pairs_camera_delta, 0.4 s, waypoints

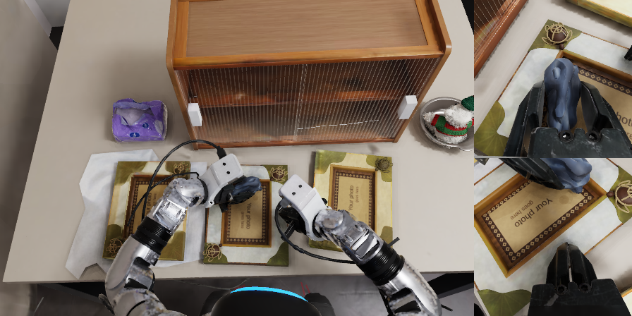R 95 117 864, -52 -4 85, 60 -73 33, 0. L 22 63 889, 78 -4 63, 38 83 -42, 35. Camera 860, -6 -45 -89

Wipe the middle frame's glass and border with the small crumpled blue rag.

R: position x=+2 y=+5 z=+4 rotation rx=-1.3 ry=+0.6 rz=-0.1 | L: position x=-3 y=+61 z=-28 rotation rx=-1.3 ry=+0.0 rz=+0.4 grip=-35
